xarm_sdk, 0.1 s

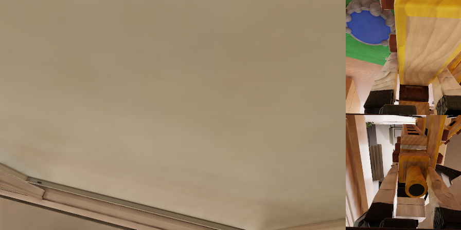R 158 -118 187, -24 93 -28, -97 -25 2, 31. L 131 -11 177, -9 24 -97, -97 -24 3, 31. Camera 521 97 952, -45 -9 -89, -19 98 0
right.set_servo_cartesian([158.2, -117.6, 187.1, 176.4, 73.4, -79.2])
right.set_gripper_position(258)
left.set_servo_cartesian([130.6, -11.0, 177.0, 178.0, 15.0, -76.4])
left.set_gripper_position(264)

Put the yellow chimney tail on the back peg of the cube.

right.set_servo_cartesian([157.5, -115.8, 187.0, 176.1, 73.4, -79.4])
right.set_gripper_position(0)
left.set_servo_cartesian([130.6, -11.2, 176.9, 178.0, 14.8, -76.1])
left.set_gripper_position(0)
